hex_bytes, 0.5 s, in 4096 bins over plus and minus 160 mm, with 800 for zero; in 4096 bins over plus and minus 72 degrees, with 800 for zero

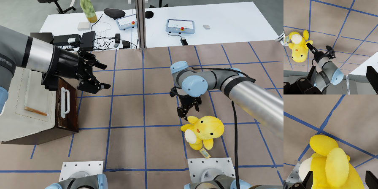R 255 664 168, 37 77 -53, 82 0 57, 88. L -145 353 238, 61 77 17, -27 0 96, 87. Camera 792, -5 91 42, 100 5 0

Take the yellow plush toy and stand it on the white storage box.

80480286E804801801A5E80080080080080080000E
